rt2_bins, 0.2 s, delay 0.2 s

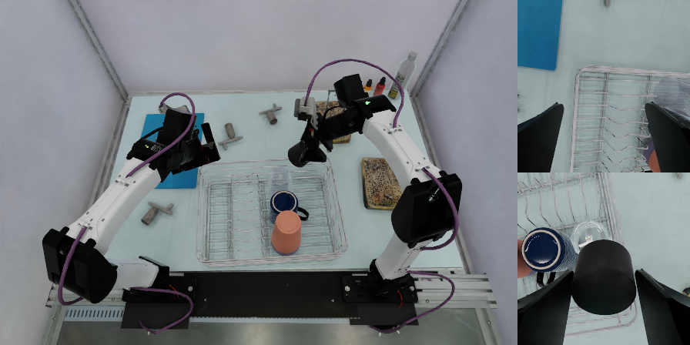R 334 -98 217, 7 80 -59, 99 -12 -5, 63. L 314 185 203, 65 -9 -75, 17 -95 26, 86. Camera -177 1 952, 51 3 -86, 1 -100 -3

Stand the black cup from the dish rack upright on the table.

0 141 137 129 156 148 113 112 150 120 137 90 152 130 0
